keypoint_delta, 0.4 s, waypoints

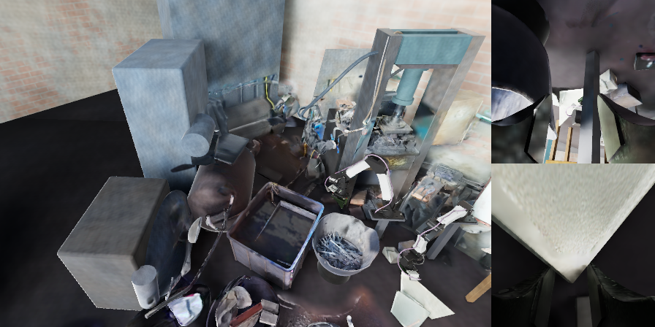R 1147 1821 1055, -1 98 -18, -100 0 9, 35. L 706 1446 1353, -4 99 -12, 66 12 74, 52. Camera 1836, 0 62 79, 100 0 0

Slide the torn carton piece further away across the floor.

R498469484458503519527501513 L595549508512498444466489498
